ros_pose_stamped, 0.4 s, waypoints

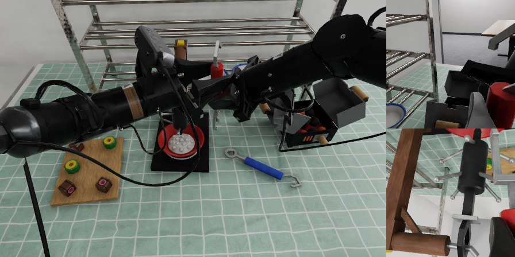R 358 -27 231, 33 69 -64, -94 32 -14, 20. L 346 -17 294, 42 -91 2, -90 -42 -9, 36. Camera 0 29 528, 69 -2 -72, -3 -100 -1
right_pose: {position: {x: 0.3583, y: -0.0266, z: 0.2306}, orientation: {x: -0.551, y: 0.720, z: 0.190, w: 0.377}}
right_gripper: {position: 0.0199}
left_pose: {position: {x: 0.3456, y: -0.0173, z: 0.2939}, orientation: {x: 0.571, y: -0.403, z: 0.620, w: 0.355}}
left_gripper: {position: 0.0361}

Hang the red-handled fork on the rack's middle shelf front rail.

right_pose: {position: {x: 0.3587, y: -0.0266, z: 0.2310}, orientation: {x: -0.551, y: 0.720, z: 0.190, w: 0.376}}
right_gripper: {position: 0.0000}
left_pose: {position: {x: 0.3494, y: -0.0170, z: 0.2934}, orientation: {x: 0.574, y: -0.400, z: 0.624, w: 0.347}}
left_gripper: {position: 0.0370}
